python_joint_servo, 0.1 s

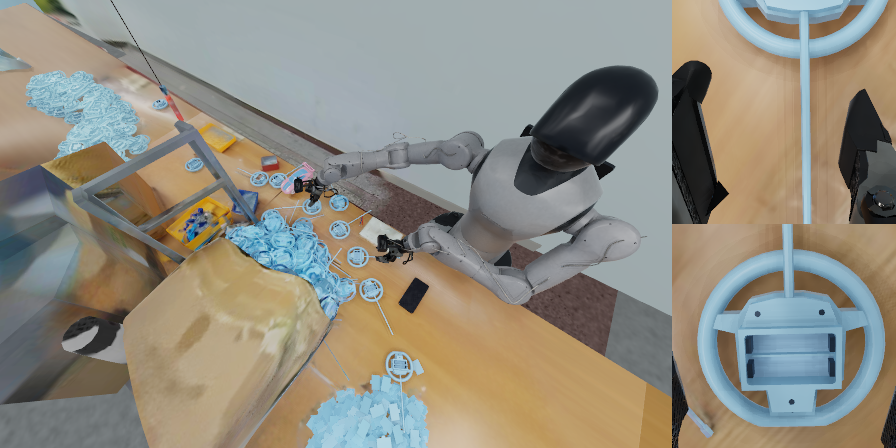R joints -74 -36 102 -67 -41 11 60, 414 -687 83, 41 -29 -86, -58 -82 0, 82. L joints 44 -98 -11 -79 57 35 -48, 363 -233 89, 50 -48 -72, -69 -72 0, 46. Camera 810 -7 1143, -33 -39 -86, -76 65 0
right.servo_j([-1.296, -0.632, 1.773, -1.169, -0.719, 0.193, 1.049])
right.gripper.move(0.082)
left.servo_j([0.760, -1.710, -0.192, -1.374, 0.990, 0.603, -0.843])
left.gripper.move(0.046)

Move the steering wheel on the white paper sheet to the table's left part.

left.servo_j([0.767, -1.733, -0.188, -1.338, 0.990, 0.597, -0.826])
